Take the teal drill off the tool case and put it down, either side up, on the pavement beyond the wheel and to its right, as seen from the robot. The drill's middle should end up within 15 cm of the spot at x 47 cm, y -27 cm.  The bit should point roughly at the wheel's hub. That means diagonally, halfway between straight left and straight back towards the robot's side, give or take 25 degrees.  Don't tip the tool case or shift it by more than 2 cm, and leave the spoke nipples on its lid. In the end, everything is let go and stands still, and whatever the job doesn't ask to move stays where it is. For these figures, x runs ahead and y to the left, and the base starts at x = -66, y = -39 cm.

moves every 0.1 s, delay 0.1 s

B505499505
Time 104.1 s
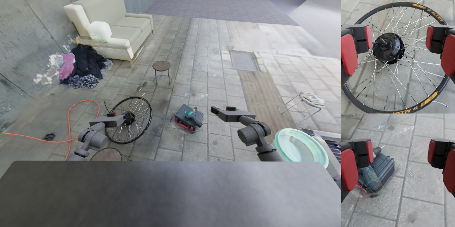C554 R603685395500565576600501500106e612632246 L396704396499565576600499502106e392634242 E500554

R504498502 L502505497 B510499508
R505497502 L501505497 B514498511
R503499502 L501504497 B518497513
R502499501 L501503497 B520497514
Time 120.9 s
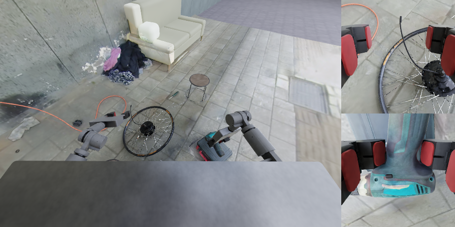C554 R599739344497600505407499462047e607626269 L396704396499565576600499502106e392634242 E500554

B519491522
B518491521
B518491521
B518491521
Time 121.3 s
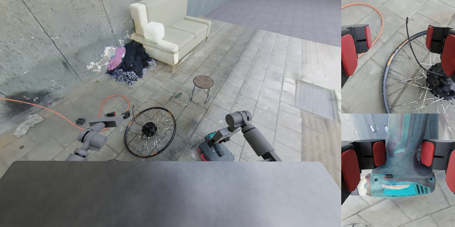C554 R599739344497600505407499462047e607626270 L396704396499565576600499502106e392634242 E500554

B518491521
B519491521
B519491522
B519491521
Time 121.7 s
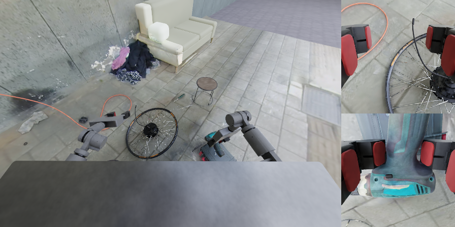C554 R599739344497600505407499462047e607626269 L396704396499565576600499502106e392634242 E500554

B519491522
B519491522
B519491522
B519491521
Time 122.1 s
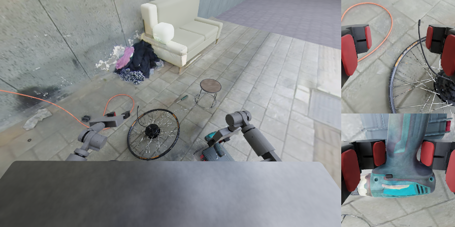C554 R599739344497600505407499462047e607626269 L396704396499565576600499502106e392634242 E500554

B519492521
B519492521
B519492521
B519492522
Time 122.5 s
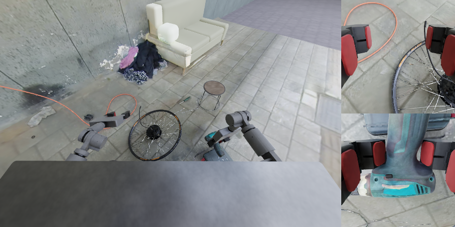C554 R599739344497600505407499462047e607626269 L396704396499565576600499502106e392634242 E500554

B519492522
B519492521
B519493521
B519493521
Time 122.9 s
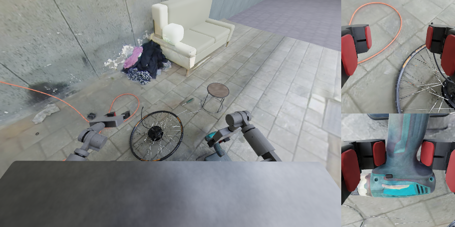C554 R599739344497600505407499462047e607626269 L396704396499565576600499502106e392634242 E500554

B519493521
B520492521
B520492521
B520492522
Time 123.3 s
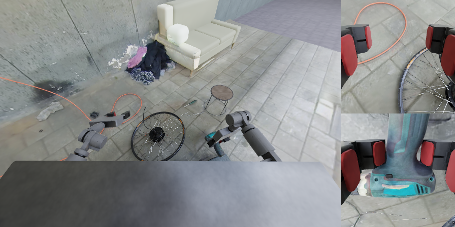C554 R599739344497600505407499462047e607626269 L396704396499565576600499502106e392634242 E500554

B520492522
B519492522
B519493521
B519493521
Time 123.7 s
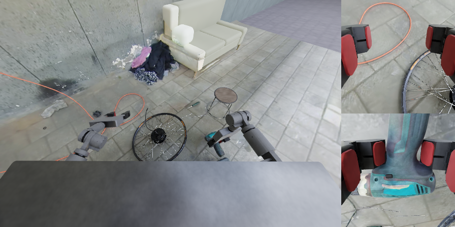C554 R599739344497600505407499462047e607626269 L396704396499565576600499502106e392634242 E500554

B519493521
B519492521
B520492521
B520492522
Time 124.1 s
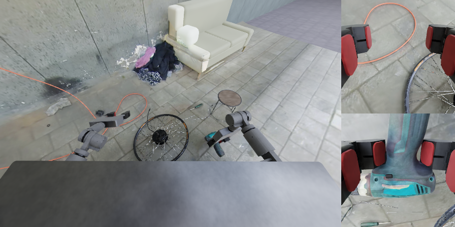C554 R599739344497600505407499462047e607626270 L396704396499565576600499502106e392634242 E500554

B520492522
B520492522
B519492521
B519492521
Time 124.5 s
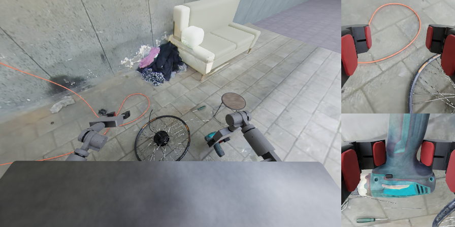C554 R599739344497600505407499462047e607626269 L396704396499565576600499502106e392634242 E500554

B519492521
B519492521
B515494516
B510496511
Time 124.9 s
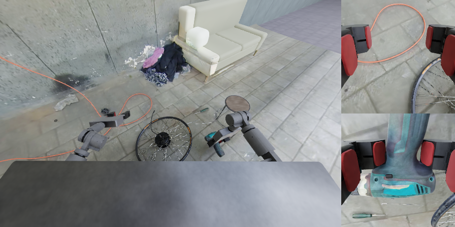C554 R599739344497600505407499462047e607626269 L396704396499565576600499502106e392634242 E500554

B506498506
hold
hold
hold
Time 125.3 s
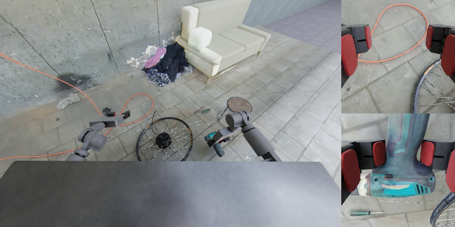C554 R599739344497600505407499462047e607625270 L396704396499565576600499502106e392634242 E500554

hold
R502504502500496500490
R505508503500493500490
R506509504500489500490
R506510504500486500490
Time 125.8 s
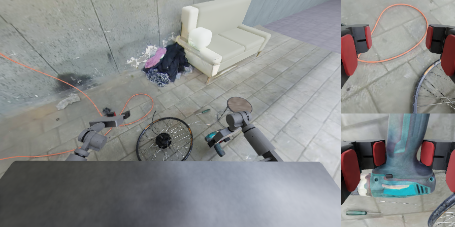C554 R601741345497600505412499453047e609625271 L396704396499565576600499502106e392634242 E500554

R506509504500484500490
R506509504500483500490
R506510505500482500490
R506510504500482500490
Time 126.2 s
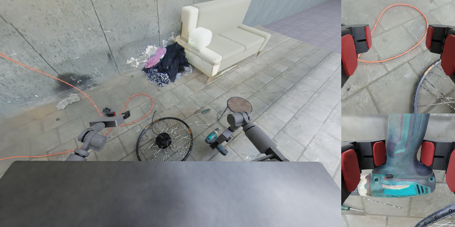C554 R604746347496600504426499433046e611622274 L396704396499565576600499502106e392634242 E500554

R505509504500482500490
R506509504500482500490
R505509504500482500490
R506509505500482500490
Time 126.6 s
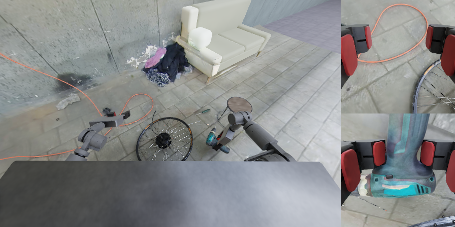C554 R606750348495600502447499415046e612619279 L396704396499565576600499502106e392634242 E500554

R505509504500482500490
R505509504500482500490
R504509504500482500490
R504509504500482500490
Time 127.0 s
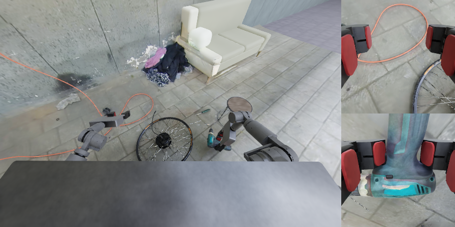C554 R609754349494600501472499404046e611615285 L396704396499565576600499502106e392634242 E500554

R504509504501482500490
R503509504501482500490
R503510503500482500490e489487523
R503509503500482499490e496504512
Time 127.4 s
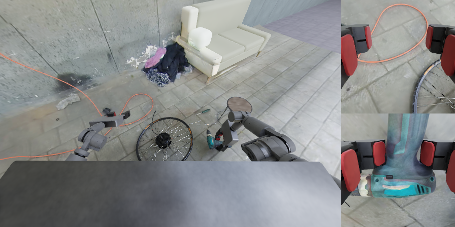C554 R612756350495600499499499400045e608609293 L396703395499565576600499502106e392634242 E500554

R502510505500482499490
R502511502500482500490
R503511502500481500490e500506509 L500502500e498515502
R503510502500481500490
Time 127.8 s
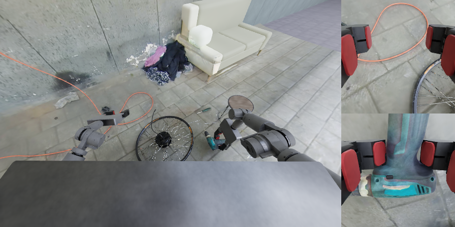C554 R612754351495600499526500404045e607605296 L396696395499565576600499502106e391634243 E500554

R502511503500482500490
R501511502500482500490e502512504 L500502500e498515503
R501511500500482499490e502504505 L500502500
R501510501500482499490
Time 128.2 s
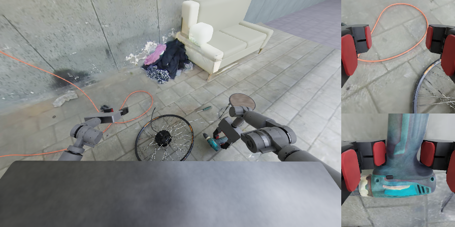C554 R613752352496600498551500414045e607603298 L396691395499565576600499502106e390634244 E500554

R500510501500482500490
R500511501500482500490
R500510500499481500490
R499511501500481500490 L499503499
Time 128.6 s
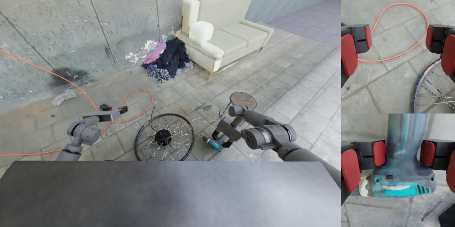C554 R613750353497600497573500431045e607600299 L396684395499565576600499502106e390632245 E500554

R499511501500482499490e504507500 Le500503500
R498510500500482499490
R495510501500481500490 Le499505502
R498509501500482500490e500512500
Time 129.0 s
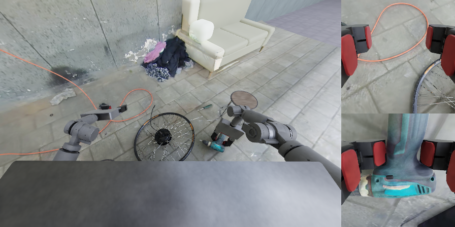C554 R612751353498600496589500454044e607600300 L396681395499565576600499502106e390632246 E500554

R499506502500489500490
R499506499500492500490
R499507500500491500490e500505499
R499506501499490500490
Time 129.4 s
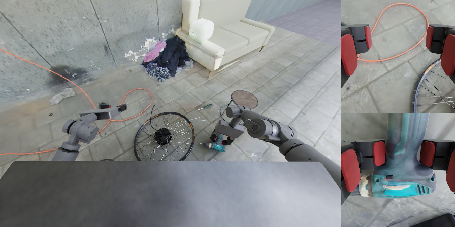C554 R611752353498600497595501468044e608601300 L396679395499565576600499502106e389633247 E500554

R499506500499493500490
R500506500500495500490
R499506500500496500490
R499505499500496500490
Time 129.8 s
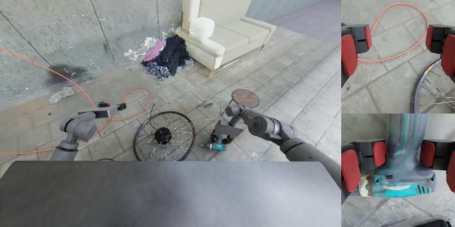C554 R611751353499600497597501476044e608600301 L396677395499565576600499502106e389633249 E500554

R499503499
R500503500
R500504500
R500504500
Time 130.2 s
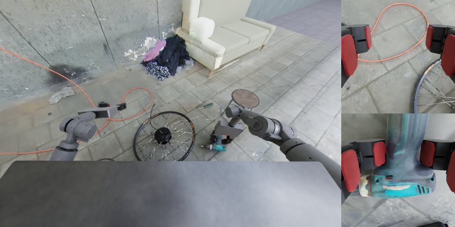C554 R611752353499600497598501479044e608601301 L396677395499565576600499502106e389633249 E500554

R500504500
R500505500
R500504499
R500504500
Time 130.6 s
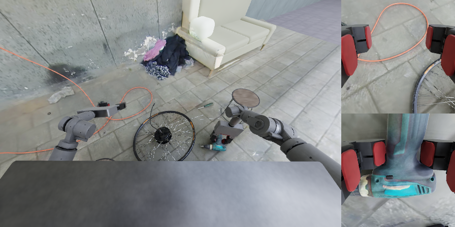C554 R610752353499600497598501479044e608601301 L396675395499565576600499502106e389633249 E500554

R501504500
R501504500
R500505500
R499503499
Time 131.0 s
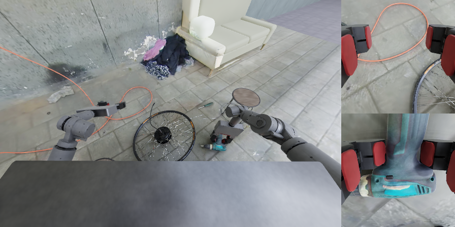C554 R610752353499600497598501479044e608601301 L396674395499565576600499502106e389632250 E500554

hold
hold
hold
hold
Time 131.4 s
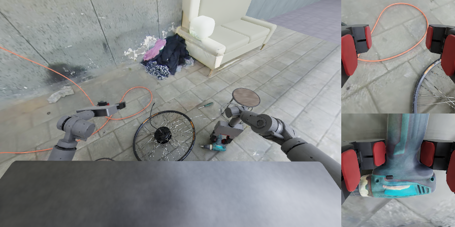C554 R610752353499600497598501479044e608601300 L396674395499565576600499502106e389632250 E500554

R500500500500500500540
R500500500500500500540
R500500500500500500540
R500501499500500500527
R499501499500500500517
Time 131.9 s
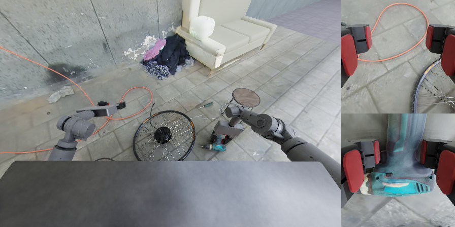C554 R611752353499600497598500479104e608601300 L396674395499565576600499502106e389632250 E500554

hold
hold
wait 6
R501495502500501500500
R501489503500502500500
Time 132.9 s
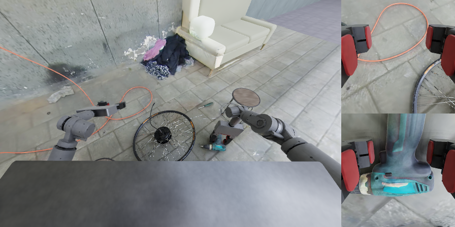C554 R611751353499600496598500478106e608600301 L396674395499565576600499502106e389631250 E500554

R501486503501503500500
R501484502
R501485503500502500500e483527482 Le500502502
R500486503500503500500e481535478 Le500506504
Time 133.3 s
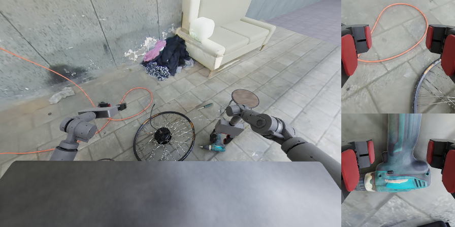C554 R612748357499600498597500474106e607602299 L396676395499565576600499502106e389632249 E500554

R496488497e489520486
R498489498499502500500
R499489500500502500500
R500487500500503500500
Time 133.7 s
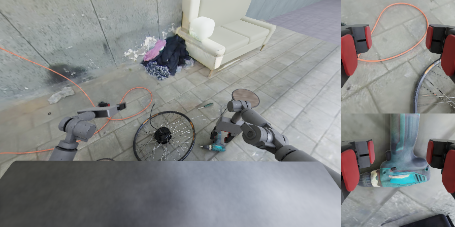C554 R612741357499600498596500470106e602609295 L396676395499565576600499502106e389632249 E500554

R500487499500503500500
R499487500500503500500
R499488498500503500500e504505495
R500488499500503500500e506504495
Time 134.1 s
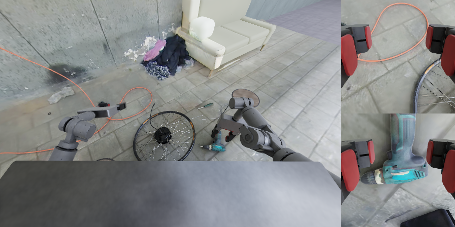C554 R611735357499600498594500466106e601610293 L396676395499565576600499502106e389632249 E500554

R499494499
R500498500
hold
hold
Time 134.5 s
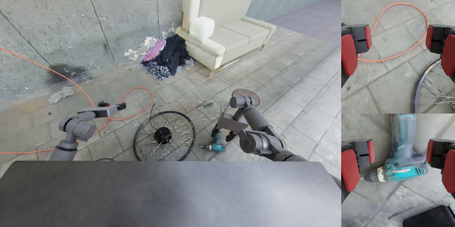C554 R611734356499600498594501465106e602611292 L396676395499565576600499502106e389632249 E500554

hold
hold
hold
hold
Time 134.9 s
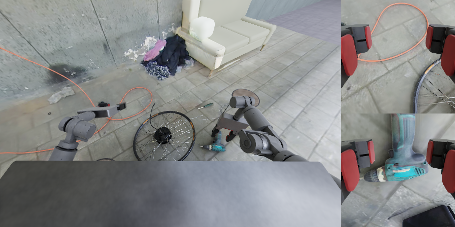C554 R611734356499600498594500465106e602611292 L396676395499565576600499502106e389632249 E500554

hold
hold
hold
hold
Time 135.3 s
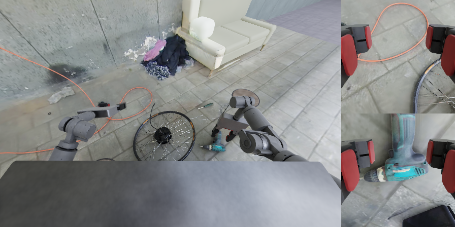C554 R611734356499600498594500465106e602611292 L396676395499565576600499502106e389632249 E500554

hold
hold
hold
hold
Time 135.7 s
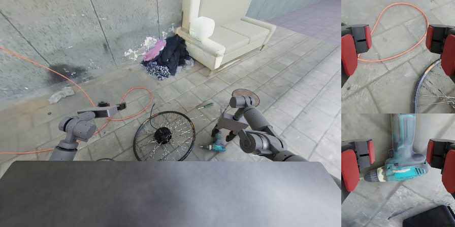C554 R611734356499600498594500465106e602611292 L396676395499565576600499502106e389632249 E500554

done
